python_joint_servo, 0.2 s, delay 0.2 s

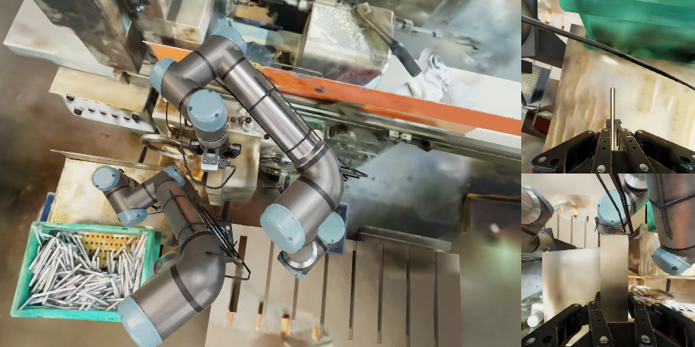R joints 128 -73 57 106 90 231, 236 144 400, -1 0 -100, 23 97 0, 43. L joints 118 -101 141 -128 -93 30, 219 460 55, 0 -6 -100, 3 100 -6, 9. Camera -51 117 1288, 24 -10 -97, -13 -99 7
right.servo_j([2.240, -1.267, 0.998, 1.848, 1.571, 4.039])
right.gripper.move(0.043)
left.servo_j([2.065, -1.764, 2.456, -2.229, -1.627, 0.519])
left.gripper.move(0.009)

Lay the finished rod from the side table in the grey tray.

right.gripper.move(0.002)
left.servo_j([2.383, -1.512, 2.017, -1.882, -1.938, 0.514])
left.gripper.move(0.000)
